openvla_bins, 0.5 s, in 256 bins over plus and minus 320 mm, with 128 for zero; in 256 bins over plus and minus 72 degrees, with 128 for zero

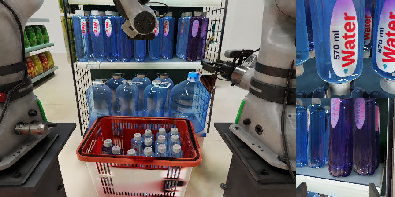R 286 -175 874, -41 -45 79, 91 -15 39, 89. L -42 -412 877, -9 -50 86, -100 2 -9, 30. Camera 735, 1 -92 -39

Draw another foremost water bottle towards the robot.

128 128 128 128 128 128 255 129 127 121 129 128 128 128
